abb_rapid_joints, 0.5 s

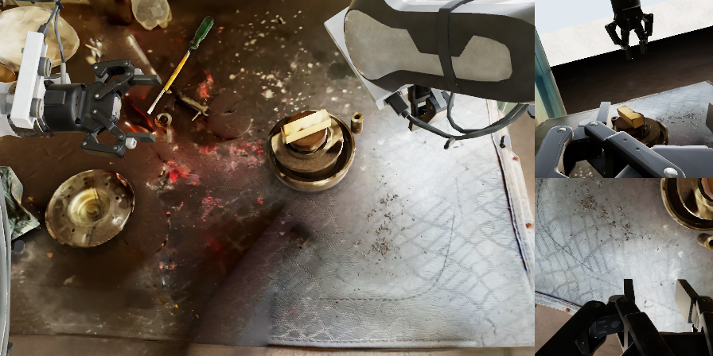R joints 17 -2 5 -129 0 127 86, 480 -111 219, 0 -1 -100, 91 42 0, 45. L joints 13 30 15 -117 -71 70 -15, 492 255 218, -2 -100 0, -97 2 -25, 89. Camera 2 -1 852, 50 11 -86, 6 -99 -10
T_ROB_R: MoveAbsJ [17.2,-1.8,4.6,-128.9,-0.5,127.0,85.8], vmax, fine, tool0;
T_ROB_R: g_MoveTo 44.6;
T_ROB_L: MoveAbsJ [13.1,30.2,14.5,-117.2,-70.7,69.8,-14.9], vmax, fine, tool0;
T_ROB_L: g_MoveTo 88.8;

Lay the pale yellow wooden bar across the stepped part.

T_ROB_R: MoveAbsJ [16.8,-2.8,4.9,-129.6,0.4,126.7,84.9], vmax, fine, tool0;
T_ROB_R: g_MoveTo 45.1;
